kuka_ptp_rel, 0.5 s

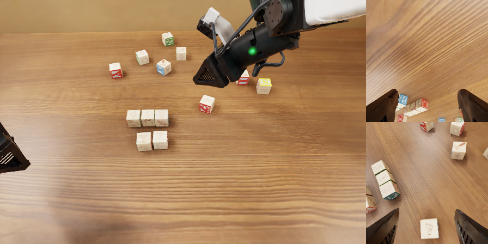R joints 14 109 71 -20 -35 -33, 413 -47 107, 28 65 -70, 85 -50 -13, 61. L joints 21 74 49 -61 13 -115, 214 292 110, 16 -19 -97, 70 71 -2, 62. Camera 10 9 442, 62 -1 -79, -2 -100 -1

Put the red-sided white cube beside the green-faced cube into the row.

R: PTP_REL {A1 4.35, A2 7.50, A3 17.44, A4 -24.67, A5 14.81, A6 35.42}
R: GRIP(62.0)
L: GRIP(62.4)
